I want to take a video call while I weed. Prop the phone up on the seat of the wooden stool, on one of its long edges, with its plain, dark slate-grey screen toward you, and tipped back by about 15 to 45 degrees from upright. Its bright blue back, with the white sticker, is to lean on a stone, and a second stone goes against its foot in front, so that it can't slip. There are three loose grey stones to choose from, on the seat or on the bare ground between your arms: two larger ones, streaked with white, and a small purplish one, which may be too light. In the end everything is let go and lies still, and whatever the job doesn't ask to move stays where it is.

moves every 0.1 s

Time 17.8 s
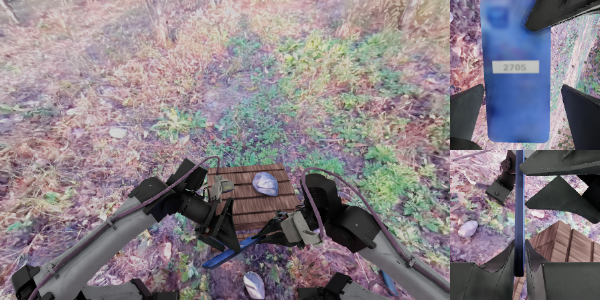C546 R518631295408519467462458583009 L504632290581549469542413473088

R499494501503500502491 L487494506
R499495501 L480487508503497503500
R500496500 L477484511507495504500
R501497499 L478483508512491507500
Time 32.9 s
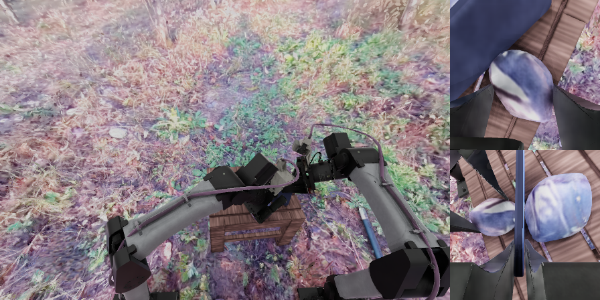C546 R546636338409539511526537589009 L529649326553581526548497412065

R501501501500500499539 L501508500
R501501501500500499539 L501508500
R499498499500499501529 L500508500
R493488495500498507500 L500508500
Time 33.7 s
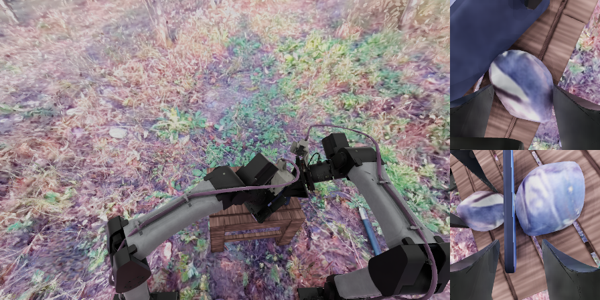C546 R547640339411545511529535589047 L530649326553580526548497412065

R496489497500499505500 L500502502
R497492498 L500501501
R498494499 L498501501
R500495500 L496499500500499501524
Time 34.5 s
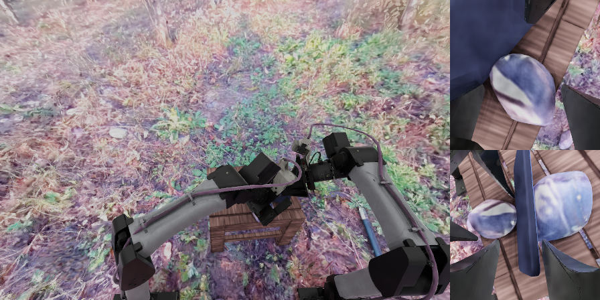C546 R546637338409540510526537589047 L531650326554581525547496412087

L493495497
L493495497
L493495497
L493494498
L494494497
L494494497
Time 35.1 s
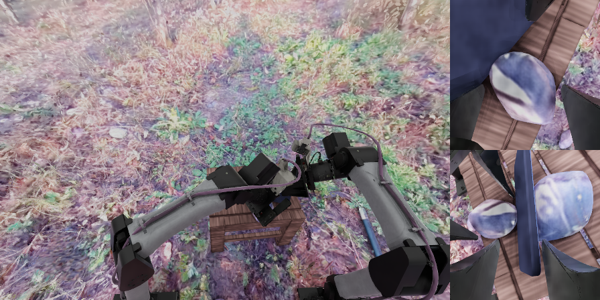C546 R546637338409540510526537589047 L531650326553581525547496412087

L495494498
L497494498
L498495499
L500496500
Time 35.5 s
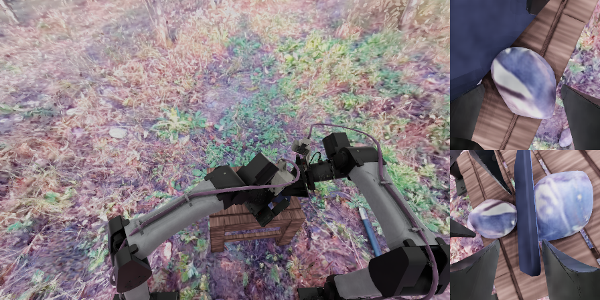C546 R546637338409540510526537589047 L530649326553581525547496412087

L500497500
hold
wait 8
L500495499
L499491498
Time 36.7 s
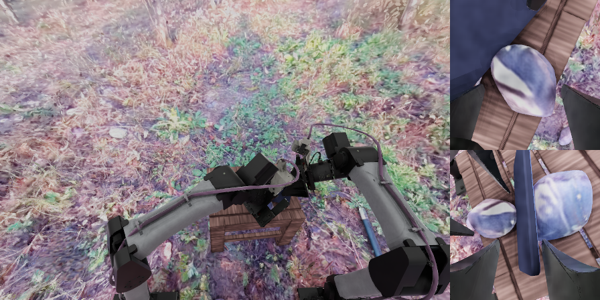C546 R546637338409541510526537589047 L529649325552581525548496412087

R500496502 L497481498
R499492504 L495472500
R499486508 L493466501
R500486510 L491465501501499498500
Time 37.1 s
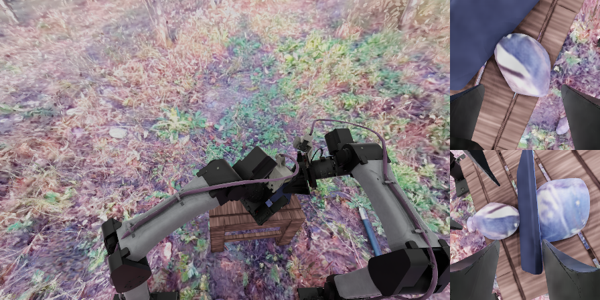C546 R546632339409541511527535590047 L526641323552582525548496412087

R504487512497503498500 L483470508501496498500
R507488512497504497500 L475476515500493499500
R514492510495509494500 L459486524499489501500
R521497509493513491500 L449486529499485501500
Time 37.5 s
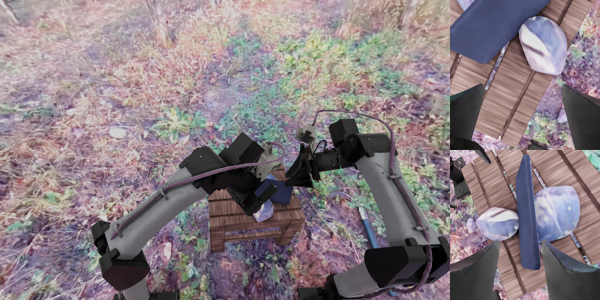C546 R547627341411543513529533590047 L518635326549583527554496416087

R528502506490518488500 L441487531499484501500
R532504505490520487500 L439492529499483502500
R534506503489522486500 L438499530498483503500
R535505501490523485500 L437505530498483504500
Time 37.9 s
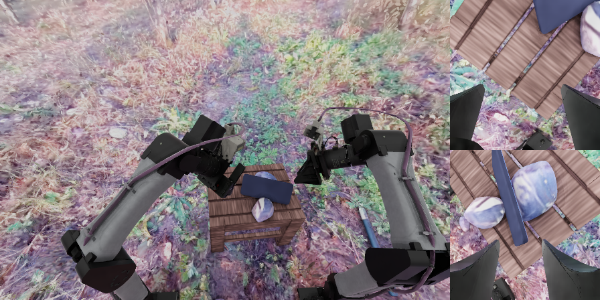C546 R557626342422557526551534579047 L494629338541583539573496431087

R536506500491523484500 L437507530498484504500
R537506499492523484500 L438508529498485504500
R538508500491523484500 L448507524498489503500
R538510501491524483500 L458508519498491503500
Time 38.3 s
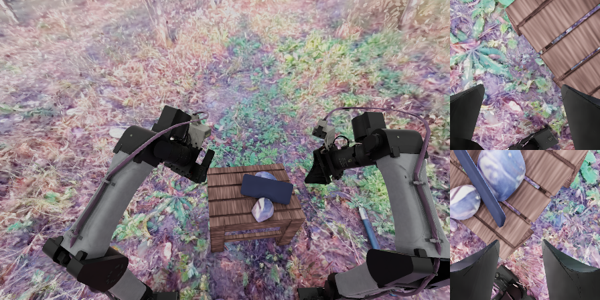C546 R567627342439570536571529564047 L473628347530584546585498448087

R537512503491523484500 L477508509498497502500
R537513504491523484500 L491508503
R533511504493521486500 L498508499498503501500
R529511504493518488500 L500508498498503501500
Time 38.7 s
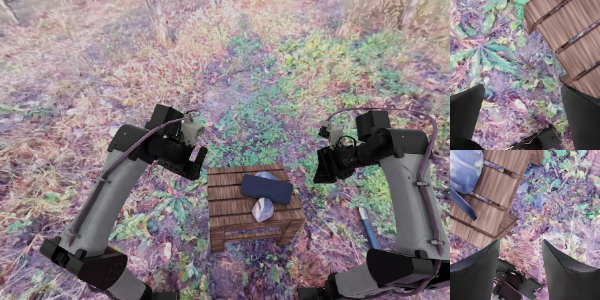C546 R575630343458581541585520548047 L469629349527584547587499451087

R520509503495513492500 L500507499498502500500
R514506503497509496500 L500507499498502500500
R508505503497506498500 L501505500
R506504503498505499500 L501503500
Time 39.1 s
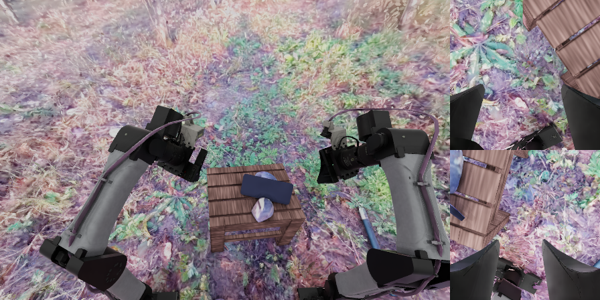C546 R578631344464583542589517542047 L468630348527585545586499450087

R504504503498504499500
R504504503498503500500
R503504503
R502503503
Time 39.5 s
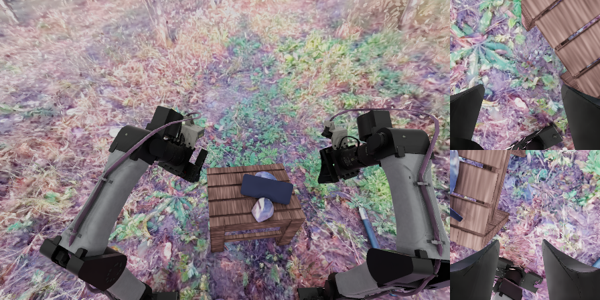C546 R579631344466584542590517540047 L469630348528585545586498449087

R501503503
R501502502
hold
hold
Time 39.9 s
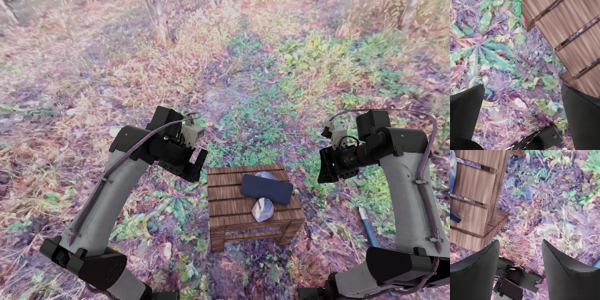C546 R579632344466584542590517539047 L469630348528585545586498449087

hold
hold
hold
hold
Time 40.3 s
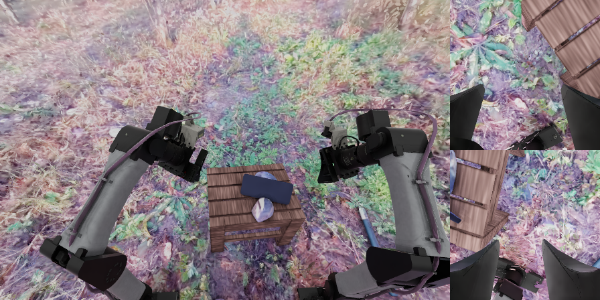C546 R579632344466584542591517539047 L469630348528585545586498449087

hold
hold
hold
hold
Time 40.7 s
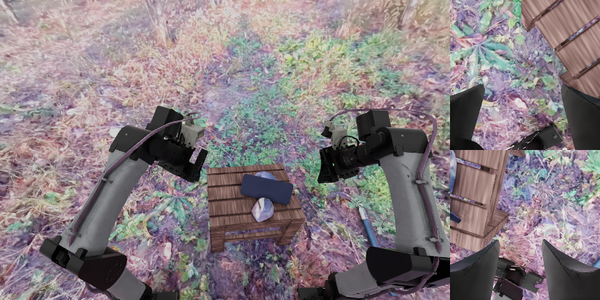C546 R579632344466584542591517539047 L469630348528585545586498449087

hold
hold
hold
hold
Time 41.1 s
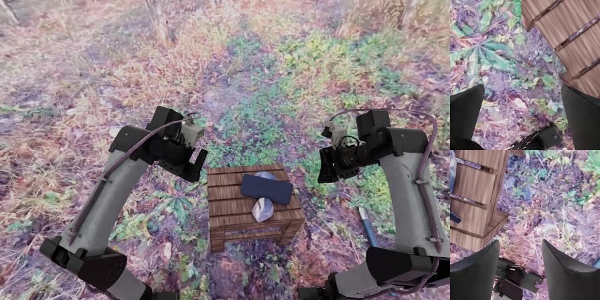C546 R579632344466584542591517539047 L469630348528585545586498449087

done
